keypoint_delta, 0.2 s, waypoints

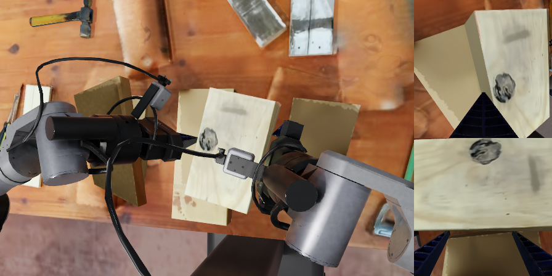R -86 677 -40, -44 89 12, 28 0 96, 103. L -239 676 3, 50 86 6, 80 -44 -41, 0. Camera 804, -30 95 1, 95 30 0

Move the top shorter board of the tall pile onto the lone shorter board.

R505496501497497506492495498 L524498494505495495506496495
